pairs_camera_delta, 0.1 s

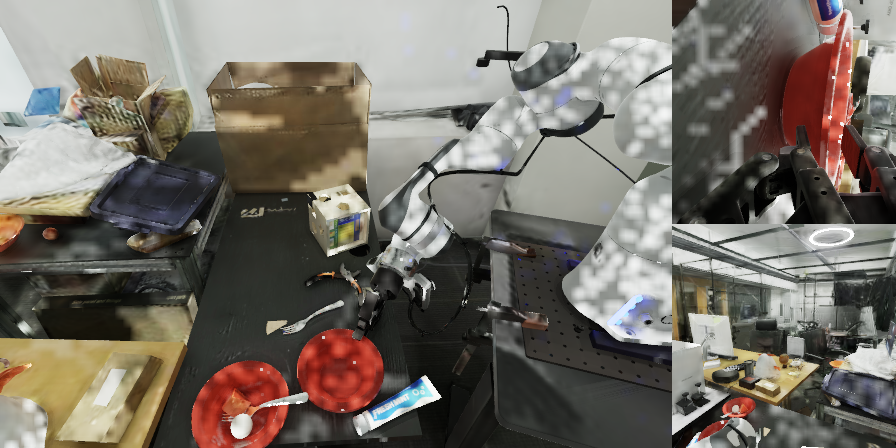R 52 251 767, -49 77 -40, -19 -54 -82, 29. Camera 725, 0 -78 -63

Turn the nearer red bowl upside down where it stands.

position x=+2 y=+0 z=+1 rotation rx=+0.0 ry=+0.0 rz=+0.0 grip=+1
